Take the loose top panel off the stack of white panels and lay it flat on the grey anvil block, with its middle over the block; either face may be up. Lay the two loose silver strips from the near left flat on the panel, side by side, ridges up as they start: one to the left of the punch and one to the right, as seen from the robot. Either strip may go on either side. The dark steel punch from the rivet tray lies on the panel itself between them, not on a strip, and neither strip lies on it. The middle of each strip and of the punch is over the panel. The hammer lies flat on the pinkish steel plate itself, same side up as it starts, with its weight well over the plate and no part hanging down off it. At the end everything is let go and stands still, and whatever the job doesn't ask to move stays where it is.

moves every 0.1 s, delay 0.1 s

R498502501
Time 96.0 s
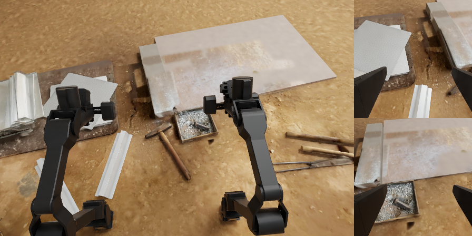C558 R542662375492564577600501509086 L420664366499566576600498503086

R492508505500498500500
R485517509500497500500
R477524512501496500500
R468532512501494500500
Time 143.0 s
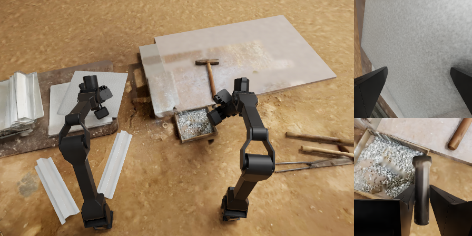C558 R544708387471587540582502557015 L391720416465577553541564435084

L516503516
L507505513499502499500
L504505510
L509501517
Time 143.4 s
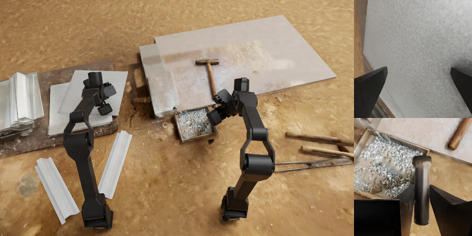C558 R544708387471587540582502557015 L394720421466577554540564434084

L512500524501503500500
L509500519
L504506512
L502507513
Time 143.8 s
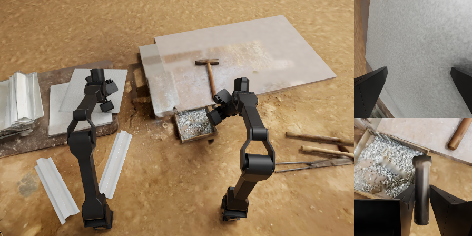C558 R544708387471587540582502557015 L396720426467576555538564434084

L505504517
L505483512500502500500
L506466504
L505474501
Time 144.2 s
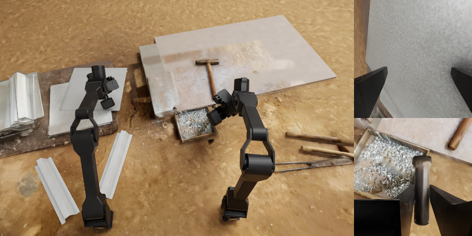C558 R544708387471587540582502557015 L397718431468578554538563432084

L502488502
L499503502
L498504502
L500500500
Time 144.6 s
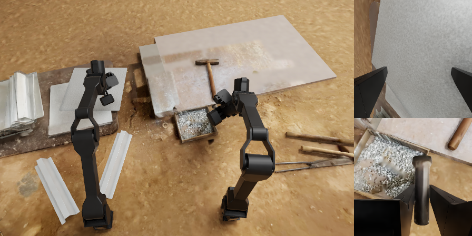C558 R544708387471587540582502557015 L398714431468578554538563432084

L500500500
hold
hold
hold
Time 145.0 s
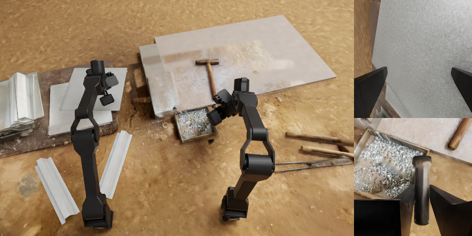C558 R544708387471587540582502557015 L398713431468578555538563432084

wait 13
L474500500503495502500
L415499495508484506500
L368498484512475509500
L382498478510478509500
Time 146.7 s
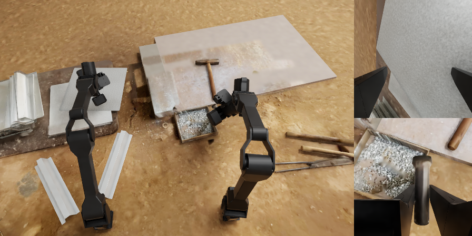C558 R544708387471587540582502557015 L377713430457572555543570442084

L445500486505490505500
L492501498
L505500502
hold
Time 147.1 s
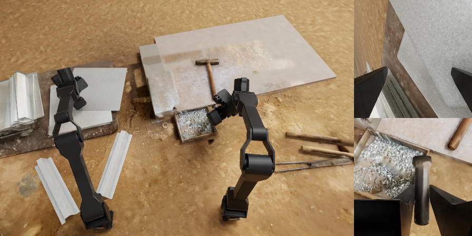C558 R544708387471587540582502557015 L356713426445565553545576453084

hold
hold
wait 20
L500505500
L500513502
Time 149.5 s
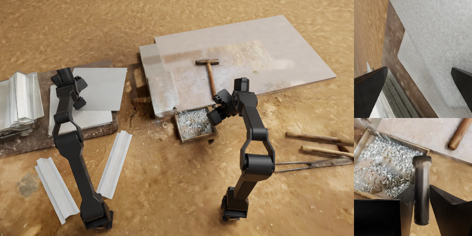C558 R544708387471587540582502557015 L355713426445565553546576454084

L499514502
L498513502
L498514502
L501511498
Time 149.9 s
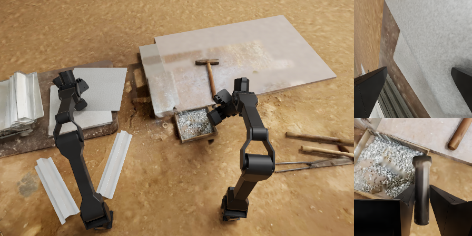C558 R544708387471587540582502557015 L355718426445565553545576454084

L505508493
L509510490
L506510492
L506510493498501499500
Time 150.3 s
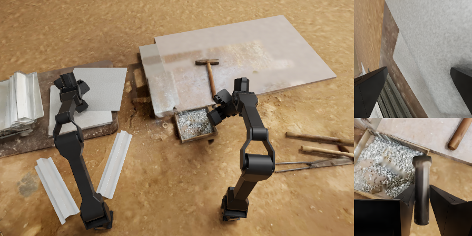C558 R544708387471587540582502557015 L356718425444563554544578456084

L508509491
L508510491
L509510491498501499500
L512510491
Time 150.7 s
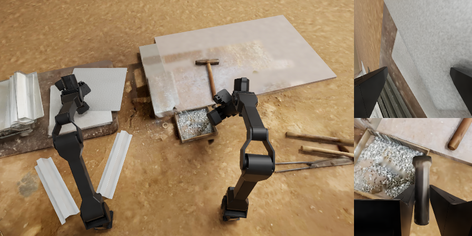C558 R544708387471587540582502557015 L358718422444562555544578456083

L510511493498502499500
L511511493498502499500
L513511492498502499500
L511512493498502499500
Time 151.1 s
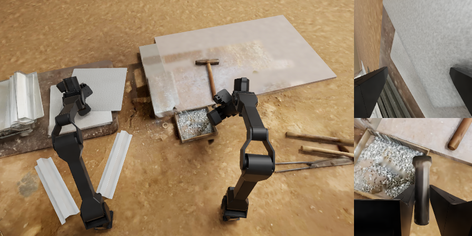C558 R544708387471587540582502557015 L361718420445562556543579456083

L511513494497502499500
L514513493497502499500
L514512494497502498500
L514512494497503498500
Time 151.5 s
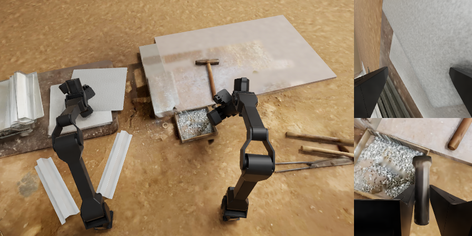C558 R544708387471587540582502557015 L364718418445561557542579455082

L516512495498503499500
L515513496498503499500
L516514496497503498500
L518513496497504498500
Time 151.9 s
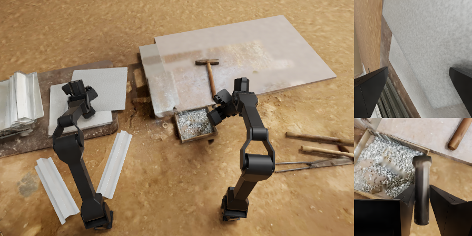C558 R544708387471587540582502557015 L368718417446561559541580455082

L517513496497504499500
L517513497497504499505
L522515495496504498500
L523513496496504497505
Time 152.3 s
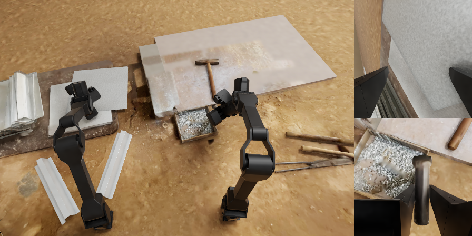C558 R544708387471587540582502557015 L372718417448560560539580454082

L523513497497504498500
L533518497495506496500
L529515496496505498500
L524492498497505497505
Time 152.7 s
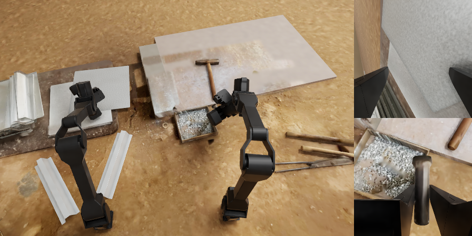C558 R544708387471587540582502557015 L377718417450561562538580453081

L519473493496504498505
L512478496497503498500
L500490501
L498500501
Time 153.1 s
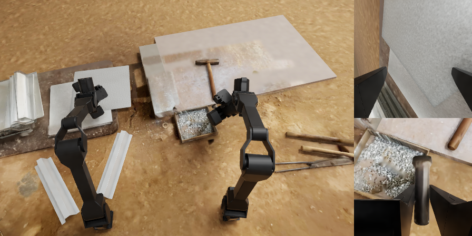C558 R544708387471587540582502557015 L384713415455565561538576447085

L500504500
L500500500
L500500500
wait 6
L515500501501503501500
L551499503503511502500
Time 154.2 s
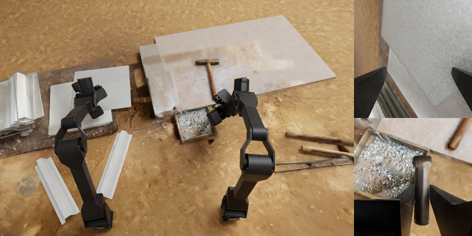C558 R544708387471587540582502557015 L384714415455566561538575446085

L592498500506520503500
L612496491508525504500
L604496482508523504500
L568498483505515502500
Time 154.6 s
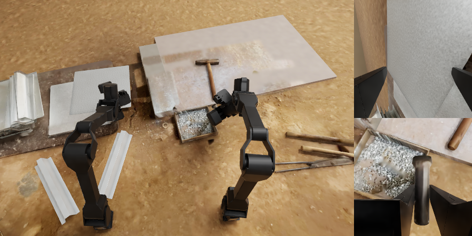C558 R544708387471587540582502557015 L419713413472558576520581445085

L527499491502506501500
L503499498
hold
hold
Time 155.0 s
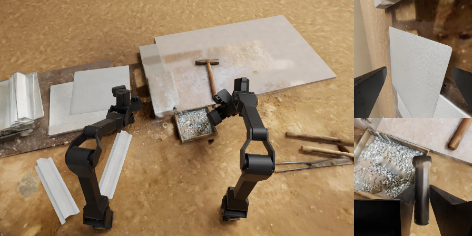C558 R544708387471587540582502557015 L431712410478555580514583446085

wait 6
L499505503
L498510507
L498512509
L498513509
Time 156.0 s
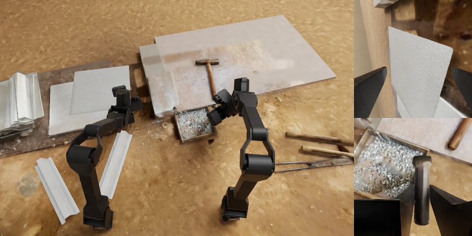C558 R544708387471587540582502557015 L430714412477555580513583446085

L498513508
L498512508
L498510507
L498508509
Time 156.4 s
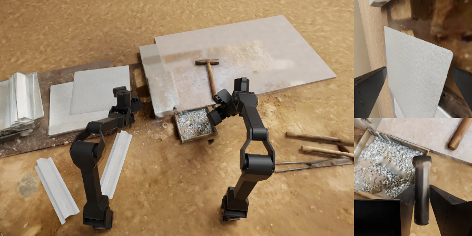C558 R544708387471587540582502557015 L430719415478555580514583446085

L497507511
L497506512
L497505512
L497505511
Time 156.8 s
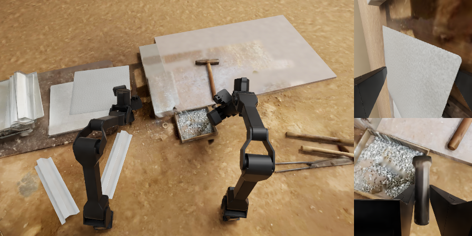C558 R544708387471587540582502557015 L428722419477555580514583447085

L498503510
L498502508
L499502505
L500501502
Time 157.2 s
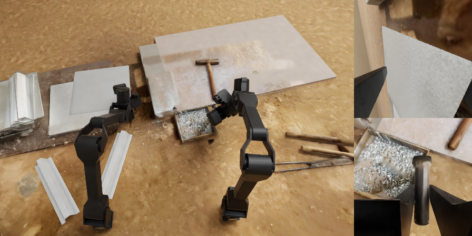C558 R544708387471587540582502557015 L427723423478555580514583446085

L500497500501500500500
L500494500
L501490501504501501500
L501485502507501502500
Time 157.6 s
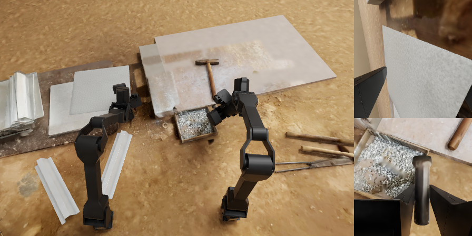C558 R544708387471587540582502557015 L427722423478555581513584447085

L501481501511501503500
L499480501514501503500
L500482500514501503500
L500484499512501503500
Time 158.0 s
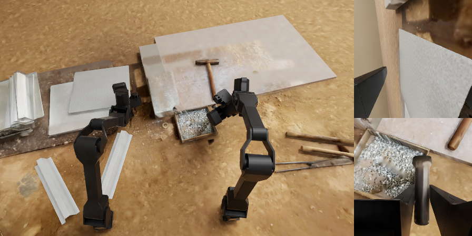C558 R544708387471587540582502557015 L428716423478541588509591460085

L500489499508500502500
L499493500504500501500
L500496501502500501460
L500498500501500500460
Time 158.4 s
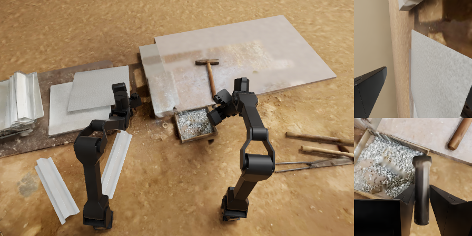C558 R544708387471587540582502557015 L428712423477532592506595469079

L500498500501500500460
L500500500500500500460
L500498501500500500472
L500498501500500500485
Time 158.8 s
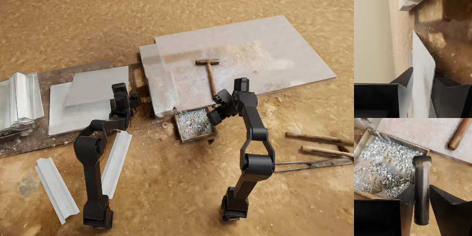C558 R544708387471587540582502557015 L428712423477532592506595469008

hold
hold
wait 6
L500497500503500501499
L500495500505500501499
